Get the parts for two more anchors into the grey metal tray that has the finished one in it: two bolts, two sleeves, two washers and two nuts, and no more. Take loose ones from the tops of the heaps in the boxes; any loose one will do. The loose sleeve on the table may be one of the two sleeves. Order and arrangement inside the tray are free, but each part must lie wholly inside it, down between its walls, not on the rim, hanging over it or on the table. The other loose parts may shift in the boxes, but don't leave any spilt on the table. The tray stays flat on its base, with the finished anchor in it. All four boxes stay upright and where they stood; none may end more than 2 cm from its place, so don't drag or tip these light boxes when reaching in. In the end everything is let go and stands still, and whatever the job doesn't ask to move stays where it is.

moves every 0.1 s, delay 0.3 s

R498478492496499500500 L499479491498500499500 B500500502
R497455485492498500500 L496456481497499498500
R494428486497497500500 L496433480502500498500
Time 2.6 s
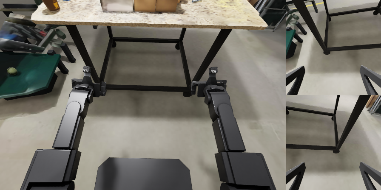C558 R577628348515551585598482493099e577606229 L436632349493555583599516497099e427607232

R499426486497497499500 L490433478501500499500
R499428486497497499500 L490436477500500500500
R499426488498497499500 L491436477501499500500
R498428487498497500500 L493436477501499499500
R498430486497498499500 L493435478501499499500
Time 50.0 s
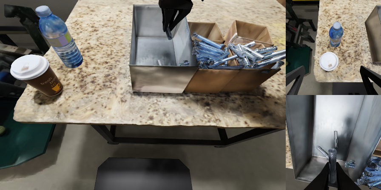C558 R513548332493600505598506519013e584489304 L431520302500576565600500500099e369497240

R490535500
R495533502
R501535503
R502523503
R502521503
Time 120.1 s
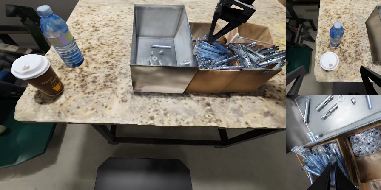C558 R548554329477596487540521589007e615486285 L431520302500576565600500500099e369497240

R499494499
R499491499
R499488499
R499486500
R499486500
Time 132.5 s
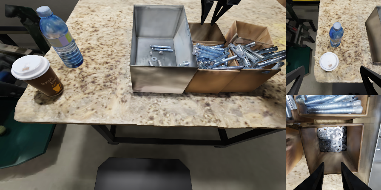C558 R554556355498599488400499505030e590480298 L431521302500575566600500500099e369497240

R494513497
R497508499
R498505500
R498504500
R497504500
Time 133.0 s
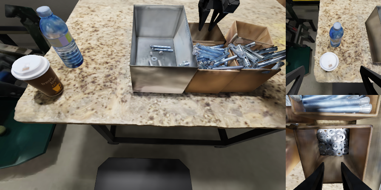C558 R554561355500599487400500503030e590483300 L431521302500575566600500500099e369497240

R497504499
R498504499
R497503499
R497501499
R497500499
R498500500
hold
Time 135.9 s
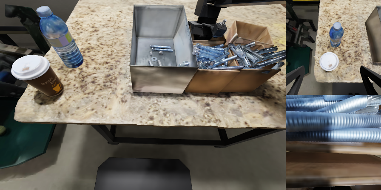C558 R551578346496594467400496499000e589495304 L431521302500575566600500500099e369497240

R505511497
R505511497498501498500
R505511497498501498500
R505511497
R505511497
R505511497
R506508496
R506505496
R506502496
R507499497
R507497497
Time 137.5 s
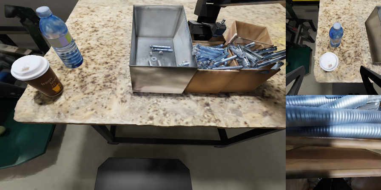C558 R551578346497594467400497500000e588494304 L431521302500575566600500500099e369497240

R504497499
R504497499
R502497499
R501498499
hold
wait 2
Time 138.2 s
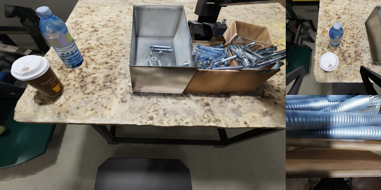C558 R551577346498594467400497499000e588494304 L431521302500575566600500500099e369497240

R502499499
R503499499
R503502499
R502504500
R501506499
R500508499
R500509499
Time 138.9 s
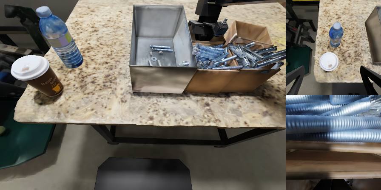C558 R552577345498594467400498499000e589494304 L431521302500575566600500500099e369497240

R500511499
R499511500
R498509501
R498507502
R500505502
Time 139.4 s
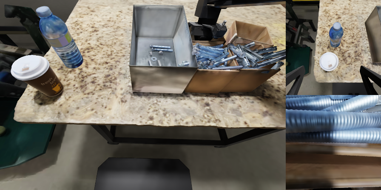C558 R552579345498594467400498499000e589494304 L431521302500575566600500500099e369497240

R501505502
R501504502
R500504502
R501505502
R500504502
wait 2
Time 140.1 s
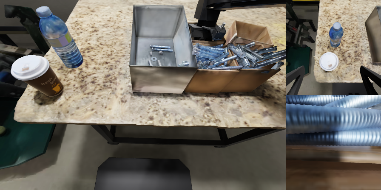C558 R552581345498594467400498500000e588496305 L431521302500575566600500500099e369497240

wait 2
R499500500
R499501500
hold
R499502499
R499502499
R499503498
R499503498
R499502498
R499503498
R499503498
R499502498
R499502498
R499502498
R500500500
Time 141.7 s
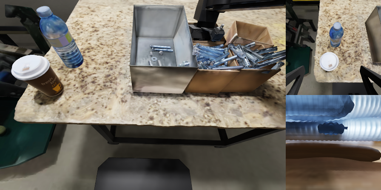C558 R552581346498594467400498500000e588496305 L431521302500575566600500500099e369497240

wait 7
R498500500500501501500
R497500499500502503500
R496500499499502504500
R496501497498502505500
R495501496498502505500
R494501495498501506500
R495501494498501506500
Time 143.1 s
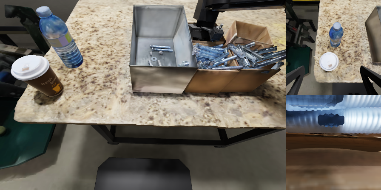C558 R551581347495594467400495502000e589497305 L431521302500575566600500500099e369497240

R495501494498501505500
R495501494498501505500
R495501494498502506500
R495500493497502506514
R495500493497501505508
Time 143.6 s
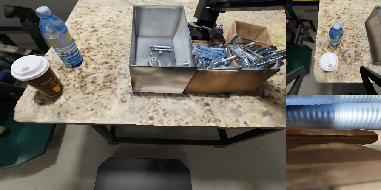C558 R549581347488594468401489504000e590498304 L431521302500575566600500500099e369497240

R496501494498501505506
R495501494498501505500
R497501494498501503500
R498501494498500502500
R498501494
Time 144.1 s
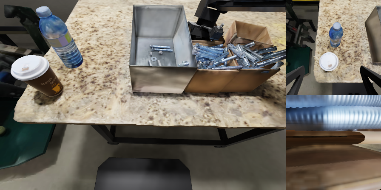C558 R547581347481593468402482506006e592499304 L431521302500575566600500500099e369497240

R498501494
R500500500500500500500
R500500500
hold
hold
hold
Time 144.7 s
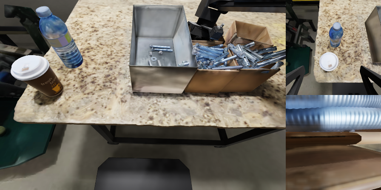C558 R547581347479592468402481507006e593498303 L431521302500575566600500500099e369497240

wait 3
R500493500
R500486500
R501471502502499499525
R502457505504499497525
R505455514510497493514
R509465518513496489500
R508474515512496488500
R506475515512495488500
R499479509508496493500
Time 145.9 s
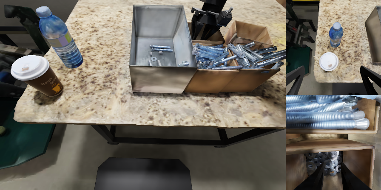C558 R550569350487596474401488504030e592492302 L431521302500575566600500500099e369497240

R496485503504498498500
R498492501
R499493501
R499493501
R499493501
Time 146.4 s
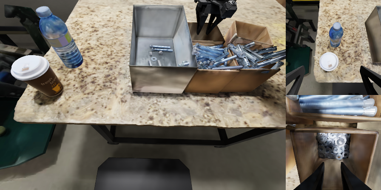C558 R553564354500599486400500500030e590485301 L431521302500575566600500500099e369497240

R499493501
R500494502
R500497501
hold
hold
R495504493495502505500
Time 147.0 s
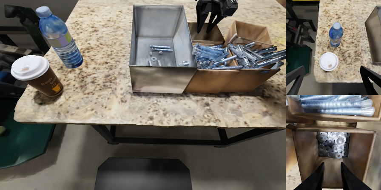C558 R553562354500599487400500499030e590485300 L431521302500575566600500500099e369497240

R490509486490504510500
R488513482488505513500
R491518482488506513500
R496519487490505510500
R498520491493504507500
R498513495496503504500
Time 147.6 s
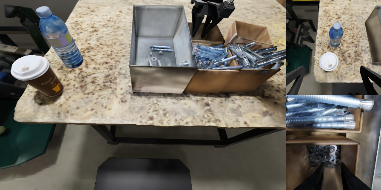C558 R547566348486595474401487504030e591488301 L431521302500575566600500500099e369497240

R502512500498503502500
R503512502499502502500e499504502
R503513501499502502500e499505502
R505513501
R503511501
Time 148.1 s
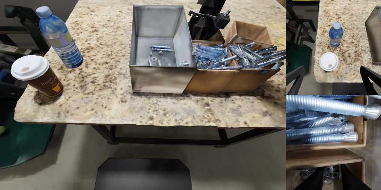C558 R545572345480593469402480506030e593493302 L431521302500575566600500500099e369497240

R503510501
R504509501
R505509502
R506511501
R506512501
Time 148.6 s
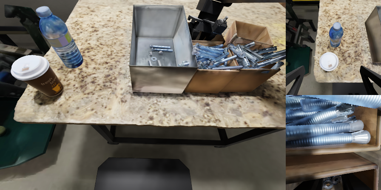C558 R546575345480593469402481506030e593495302 L431521302500575566600500500099e369497240

R506509501
R505506501
R505504502
R505504502
R505504502
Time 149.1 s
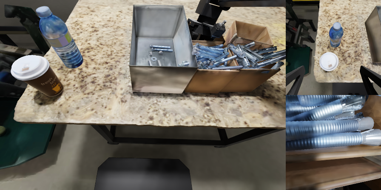C558 R546577345480593468402481506030e593496303 L431521302500575566600500500099e369497240

R505504501
R504503500
R503502500
hold
hold
R500502500
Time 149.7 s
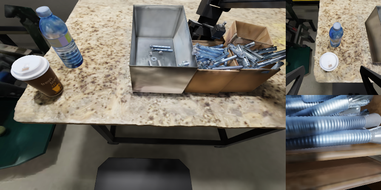C558 R547578345479593468402481507030e593497303 L431521302500575566600500500099e369497240

R500504500
R499505501
R498505501
R497504502
R495504503
R496502502
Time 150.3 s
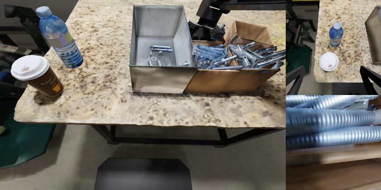C558 R547580345479592468402480508030e593498303 L431521302500575566600500500099e369497240

R497501501
R497500501
R497499501
R496499500
R496499500
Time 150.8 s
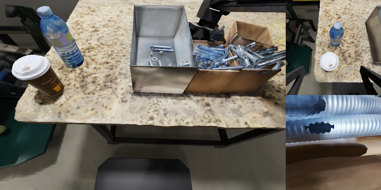C558 R548581346478592468402480509030e593499303 L431521302500575566600500500099e369497240

R496499499
R497499499
R497499499
R497499499
R498499500
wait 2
R500499500
R500501499
R500502499
R500504498
R500505498
R500505497
R500505497
R500505497
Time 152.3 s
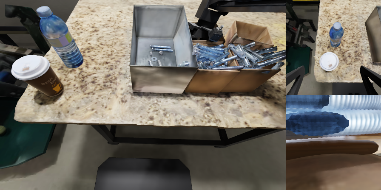C558 R547581346479593469402480509030e593499304 L431521302500575566600500500099e369497240

R500505497
R500505497
R500505497
R500505497
R500505497
R500505497
R500500500
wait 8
R500501499
hold
hold
R500502499
hold
R500502499
R500501499
hold
hold
hold
R501500500
R500500500
hold
hold
hold
hold
hold
hold
hold
R500500500500500500495
R500500500500500500495
R500500500500500500494
R500499500500500500494
R500499500500500500494
R501499500500500500494
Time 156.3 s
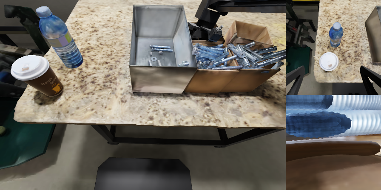C558 R547581346479592469402480509025e592499304 L431521302500575566600500500099e369497240

R501499500500500500495
R501499500500500500495
R501499501500500500507
hold
hold
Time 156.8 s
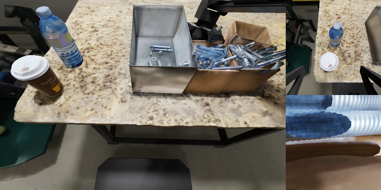C558 R547581346479592468402480509021e592499304 L431521302500575566600500500099e369497240

hold
R501495500
R501491500
R501486501
R501483502
R501484503
R500488503
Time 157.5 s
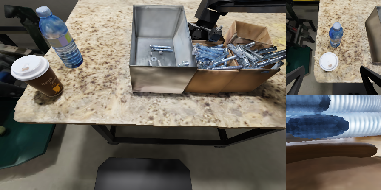C558 R547581346479592467402480508021e592499304 L431521302500575566600500500099e369497240

R500492501
R500492501
R500492500
R500493501
R499493501
R499495501
R500497500
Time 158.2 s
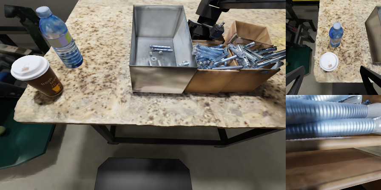C558 R547578346479592468402481508021e592497303 L431521302500575566600500500099e369497240

hold
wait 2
R500477500
R500455500
R500441504
R501442503
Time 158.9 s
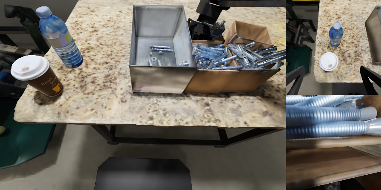C558 R546576345479592466402481508021e592494302 L431521302500575566600500500099e369497240

R491451500502501498500
R480455499503500496500
R468472498504499494500
R458489497505498492500e458479505
R458498495503498491500e456484506
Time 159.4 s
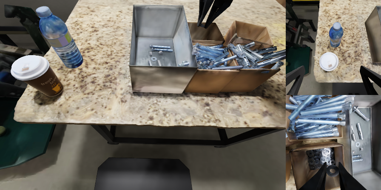C558 R546551346480593469402483511021e591481298 L431521302500575566600500500099e369497240

R466506496504499488500
R466509499505499490500
R468511498503499492500
R478523499502500495500
R489534502
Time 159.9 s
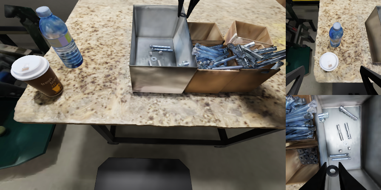C558 R526546345496597477401498510021e573474301 L431521302500575566600500500099e369497240

R495541500
R497540500
R498537502
R499536501
R500534501
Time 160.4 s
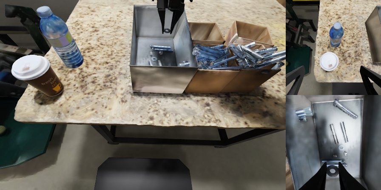C558 R519561344502598479400503509021e565480305 L431521302500575566600500500099e369497240

R500529502
R500524503
R500517504
R500514504e505517504
R501513504e505517504
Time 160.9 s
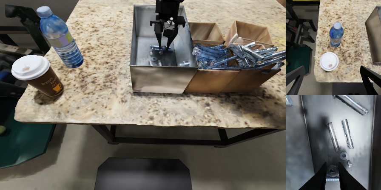C558 R519575343501598478400503509021e565490309 L431521302500575566600500500099e369497240

R499515501
R501512502
R502510504
R502507504
R501508504
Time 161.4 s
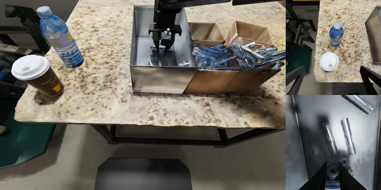C558 R518580343501597477400503509021e565496310 L431521302500575566600500500099e369497240

R501509504
R502511504
R502508503500500500514
R501505504501500500509
R502503505e503507501
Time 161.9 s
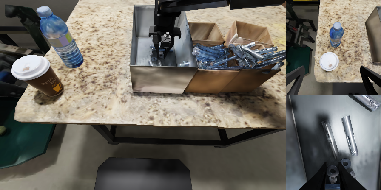C558 R519583343501597477400503509021e565498311 L431521302500575566600500500099e369497240

R502503505
R500504501
R502504502
R502502502
R502501502
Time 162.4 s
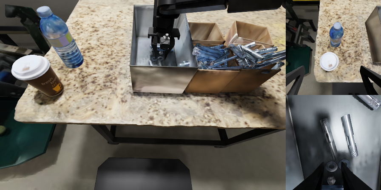C558 R518584344501598478400502508031e565499311 L431521302500575566600500500099e369497240

R502500502
R502500502
hold
R501477501
R500454500
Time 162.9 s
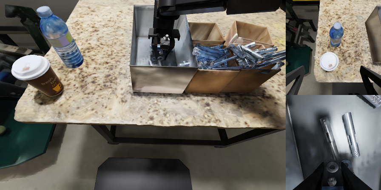C558 R519584344501598478400503509031e566498311 L431521302500575566600500500099e369497240

R499437503
R498434502
R497441497
R499444496
R499442497
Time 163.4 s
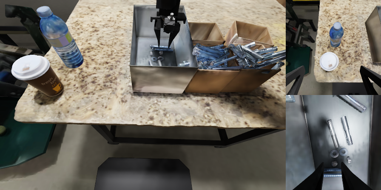C558 R519568345500598478401503510031e566489308 L431521302500575566600500500099e369497240

R499443497e488454478
R499465499e488469485
R501485504503501498500
R497502498
R497504497
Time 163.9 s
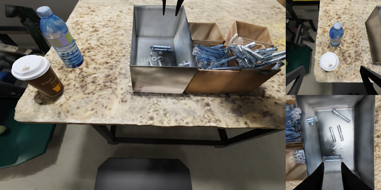C558 R520541344498597478400501510031e566471301 L431521302500575566600500500099e369497240

R497502497
R497502497
R497501497
R498501498
hold
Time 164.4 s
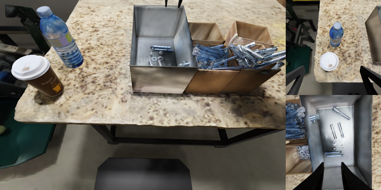C558 R520539345499598479401501511031e565468299 L431521302500575566600500500099e369497240

hold
hold
hold
hold
hold
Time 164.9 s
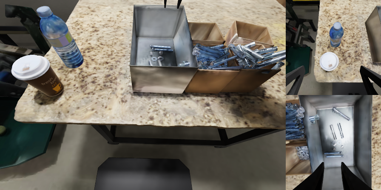C558 R520539345499598479401501510031e564468299 L431521302500575566600500500099e369497240

hold
hold
hold
hold
hold
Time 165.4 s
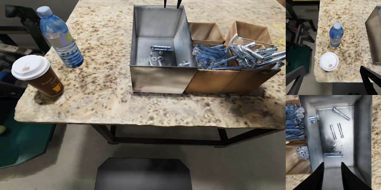C558 R519539345499598479401502510031e564468299 L431521302500575566600500500099e369497240

hold
hold
hold
hold
hold
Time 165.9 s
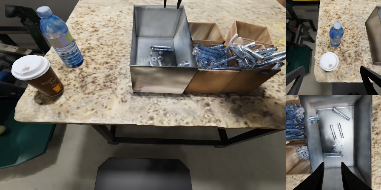C558 R519539345499598479401502510031e564468299 L431521302500575566600500500099e369497240

done
